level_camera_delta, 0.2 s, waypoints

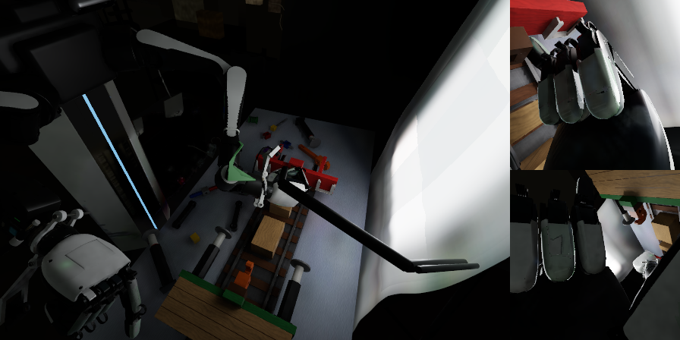R -250 449 88, 18 98 -9, -91 20 35, 95, tips 35 127 69, 35 6 77, 23 74 8, 39 72 -5, 53 72 -17. L 113 562 499, 20 71 68, 89 15 -42, 40, tips 30 -105 73, 31 -39 76, 20 -74 9, 32 -73 -5, 47 -73 -20. Camera 679, 0 73 68, 100 0 0

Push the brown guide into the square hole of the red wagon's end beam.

R500500499499500500500 L503501506502498500460i500500500
